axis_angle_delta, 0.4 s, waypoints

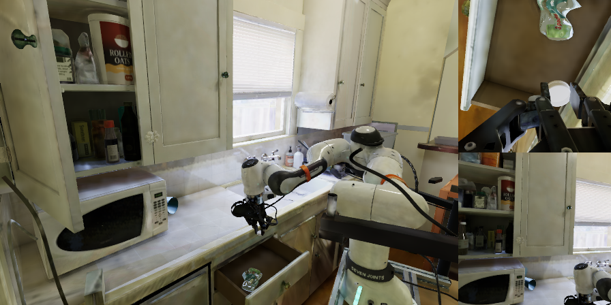R 413 -74 31, -6 -19 -98, 100 2 -7, 28. Camera 1 806 632, 53 -81 -24, -84 -55 0

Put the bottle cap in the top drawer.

position: -4.9 -1.2 -2.1; rotation: -0.41 0.36 -0.84 5.8; gripper: 0.0
